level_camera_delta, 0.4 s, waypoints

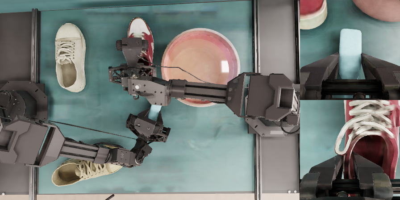R -60 792 139, -11 91 39, 99 9 5, 11. L 20 825 -14, 34 58 74, 93 -11 -34, 30. Camera 854, 0 100 3, 100 0 0

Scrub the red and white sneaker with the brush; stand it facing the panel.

R501509501500500498489 L502499502500500500470
